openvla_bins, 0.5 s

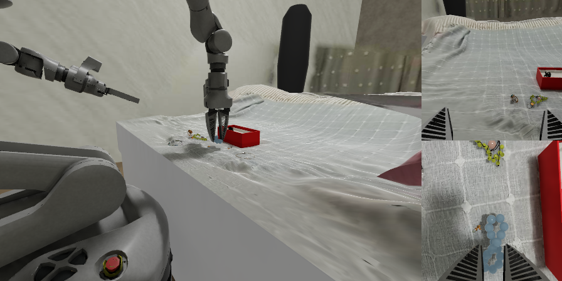R 25 -11 785, 0 97 25, 91 -10 39, 29. L -336 -176 876, 76 24 61, 56 23 -79, 119. Camera 221, 0 -97 -24

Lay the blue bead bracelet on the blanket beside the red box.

128 127 129 128 128 128 50 128 128 128 128 128 128 253
